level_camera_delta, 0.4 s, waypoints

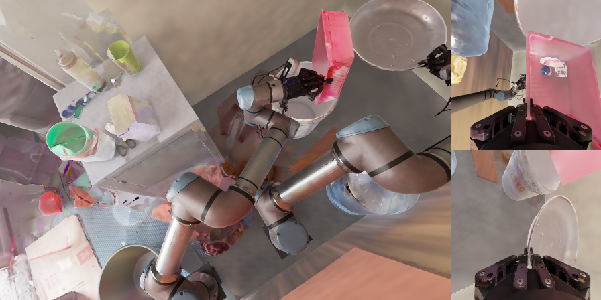R 673 865 584, -25 78 57, -40 -62 68, 6. L 259 733 461, 97 9 22, -23 6 97, 9. Camera 1299, -14 95 28, 99 14 0

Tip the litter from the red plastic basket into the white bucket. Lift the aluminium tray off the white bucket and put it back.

R500500500500500500494 L414529493501493444491
